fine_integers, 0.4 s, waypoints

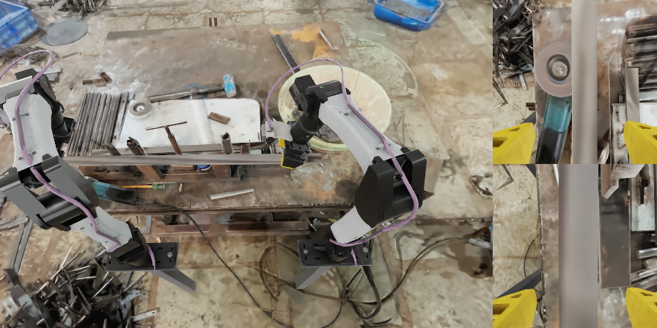R 243 -143 194, -3 39 -92, 100 -1 -3, 63. L 250 489 240, 4 41 -91, 100 -1 3, 64. Camera -187 -44 849, 52 1 -85, -2 -100 -3
24332,-14341,19368,-20027,-19753,-3763,6332,25026,48929,23983,-20089,-19958,-4645,6373

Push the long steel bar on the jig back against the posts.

25841,-14089,17412,-19879,-19550,-4181,6382,25057,48944,23971,-20089,-19957,-4640,6402
